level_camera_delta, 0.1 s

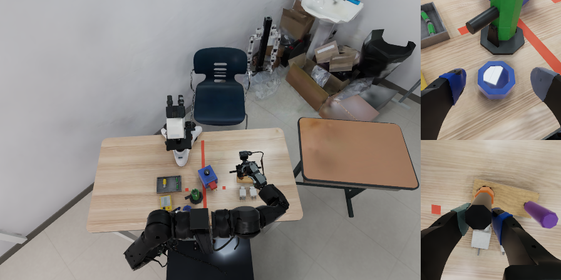R 156 1251 531, -5 95 32, 99 0 16, 21. L -157 1326 335, 35 41 84, 92 1 -39, 67. Camera 1380, -2 86 50, 100 2 0

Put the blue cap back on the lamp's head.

R501503499499499500479 L500509503499499499501
